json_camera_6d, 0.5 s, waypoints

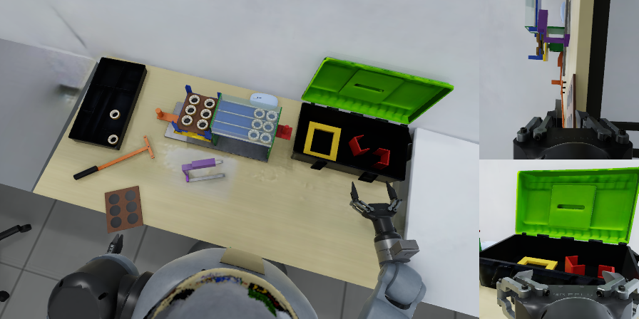R 403 68 852, -2 -84 55, 100 -2 1, 103. L -394 256 895, 21 -92 32, 2 34 94, 29. Camera 948, 0 -31 -95
{"right": {"position": [0.403, 0.068, 0.852], "rotation": [-0.005, -0.546, -0.838, 1.000, -0.021, 0.008], "gripper": 0.103}, "left": {"position": [-0.394, 0.256, 0.895], "rotation": [0.977, 0.193, -0.091, 0.022, 0.336, 0.942], "gripper": 0.029}}

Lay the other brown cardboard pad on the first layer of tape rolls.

{"right": {"position": [0.403, 0.068, 0.852], "rotation": [-0.005, -0.546, -0.838, 1.000, -0.021, 0.008], "gripper": 0.103}, "left": {"position": [-0.389, 0.262, 0.908], "rotation": [0.981, 0.182, -0.069, 0.009, 0.309, 0.951], "gripper": 0.029}}
